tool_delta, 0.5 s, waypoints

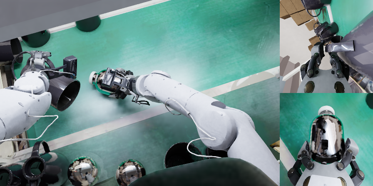R -108 969 393, -71 64 30, 30 -12 95, 110. L -339 764 413, -19 55 81, -15 80 -58, 10. Camera 1018, 0 94 34, 100 0 0

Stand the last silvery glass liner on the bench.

R505512478502494501459 L620578455457536461490
